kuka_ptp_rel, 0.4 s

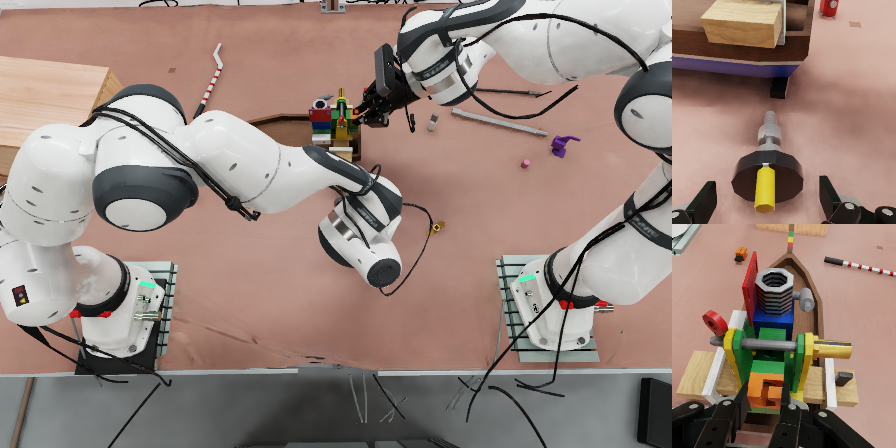R joints 44 12 -2 -129 82 148 -119, 411 -58 170, 1 71 -71, 100 -1 0, 29. L joints -67 41 -17 -107 69 118 -142, 216 -46 25, 70 11 -71, 16 -99 0, 86. Camera -225 8 1027, 37 -1 -93, -2 -100 0

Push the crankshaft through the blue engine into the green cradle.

R: GRIP(0.4)
L: PTP_REL {A1 0.04, A2 0.26, A3 0.04, A4 0.27, A5 0.07, A6 0.14, A7 -0.16}
L: GRIP(45.7)
